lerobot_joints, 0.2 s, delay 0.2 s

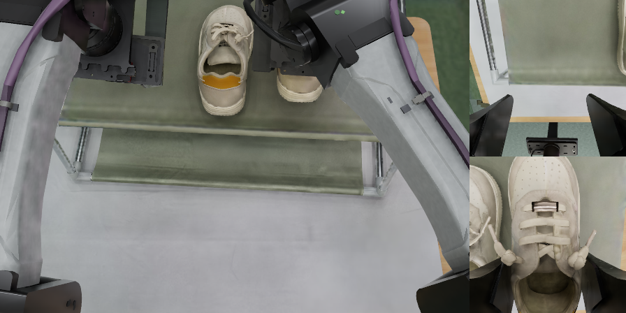R joints 30 114 122 -64 22 28, 433 -37 248, 64 -6 -76, -8 -100 1, 64. L joints -8 107 125 -81 -7 -3, 385 191 284, 47 5 -88, -6 -99 -9, 86. Camera 2 28 864, 43 2 -90, 1 -100 -2
{"right_j1.pos": 29.8, "right_j2.pos": 114.3, "right_j3.pos": 122.4, "right_j4.pos": -63.6, "right_j5.pos": 21.9, "right_j6.pos": 27.6, "right_grip.pos": 73, "left_j1.pos": -8.4, "left_j2.pos": 106.6, "left_j3.pos": 125.0, "left_j4.pos": -81.4, "left_j5.pos": -6.9, "left_j6.pos": -2.5, "left_grip.pos": 99}

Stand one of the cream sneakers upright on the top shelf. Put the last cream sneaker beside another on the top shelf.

{"right_j1.pos": 30.0, "right_j2.pos": 113.3, "right_j3.pos": 115.6, "right_j4.pos": -58.6, "right_j5.pos": 20.8, "right_j6.pos": 28.1, "right_grip.pos": 26, "left_j1.pos": -6.6, "left_j2.pos": 105.0, "left_j3.pos": 124.5, "left_j4.pos": -82.1, "left_j5.pos": -3.9, "left_j6.pos": -2.4, "left_grip.pos": 100}
